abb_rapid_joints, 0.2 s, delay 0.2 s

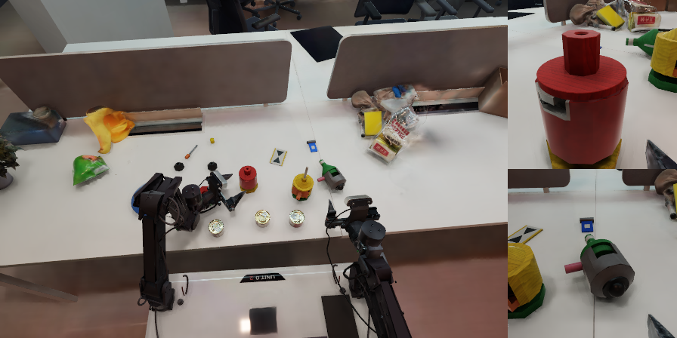R joints 2 2 1 -11 -2 2, 242 -291 117, 97 7 -25, 6 -100 -3, 88. L joints -18 123 34 83 39 6, 375 68 58, 53 -84 -11, -85 -53 1, 88. Camera -153 14 913, 57 -2 -82, -6 -100 -2
T_ROB_R: MoveAbsJ [2.2,1.8,1.4,-11.5,-2.3,1.5], vmax, fine, tool0;
T_ROB_R: g_MoveTo 87.8;
T_ROB_L: MoveAbsJ [-17.6,123.2,33.7,82.7,39.4,6.1], vmax, fine, tool0;
T_ROB_L: g_MoveTo 87.8;

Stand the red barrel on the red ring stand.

T_ROB_L: MoveAbsJ [-22.0,126.5,42.9,77.3,37.1,6.1], vmax, fine, tool0;
